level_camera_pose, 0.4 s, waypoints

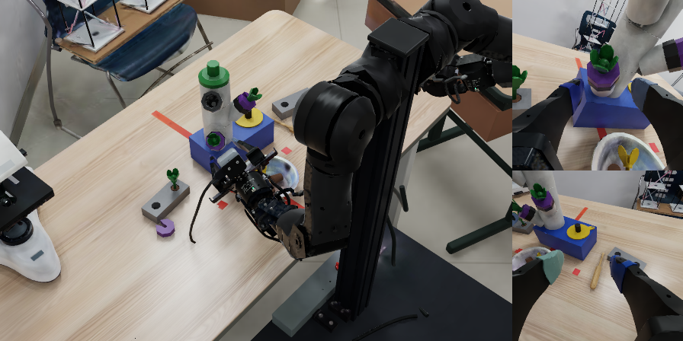R 189 916 1081, -89 30 34, 36 1 93, 49. L -67 999 955, -51 -4 86, 79 -42 44, 50. Camera 1126, 0 74 67, 100 0 0
R547729520411530534536501593049 L483750489449496586579458544050

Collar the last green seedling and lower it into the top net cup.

R547729520411530534536501593050 L485750486449496586579459545050
